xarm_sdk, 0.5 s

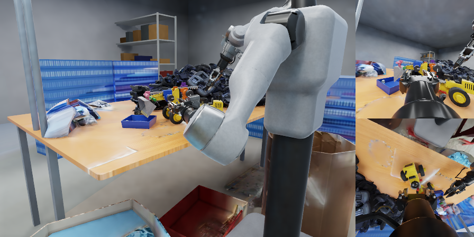R 463 -136 169, 46 18 -87, -36 93 1, 63. L 494 93 132, 90 -40 17, -43 -89 14, 46. Camera -249 853 295, 67 -71 -23, -73 -68 0
right.set_servo_cartesian([462.8, -135.7, 169.1, 179.6, 29.8, -159.0])
right.set_gripper_position(614)
left.set_servo_cartesian([494.3, 92.5, 132.2, 37.8, -77.2, 117.3])
left.set_gripper_position(445)

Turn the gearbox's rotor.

right.set_servo_cartesian([462.8, -135.7, 168.9, 179.6, 29.7, -159.0])
right.set_gripper_position(622)
left.set_servo_cartesian([463.9, 107.0, 156.5, 37.0, -77.0, 118.1])
left.set_gripper_position(453)
